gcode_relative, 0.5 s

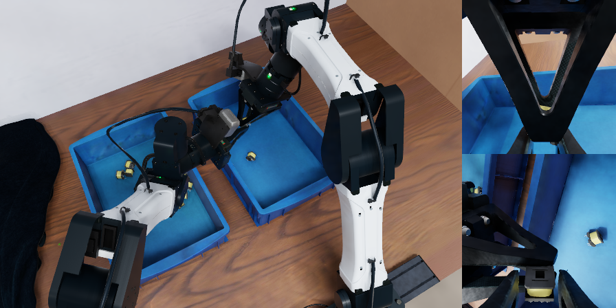R 417 -247 172, 7 49 -87, 22 -86 -46, 24. L 417 -233 151, 18 -97 -14, -97 -16 -16, 16. Camera -16 12 834, 47 -24 -85, -46 -89 0

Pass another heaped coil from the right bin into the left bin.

T1 G91 G1 X0.3 Y-15.5 Z4.1 A-0.2 B-0.2 C0.4 S38.3
T2 G91 G1 X-4.5 Y32.1 Z-10.1 A4.9 B0.5 C2.3 S9.0
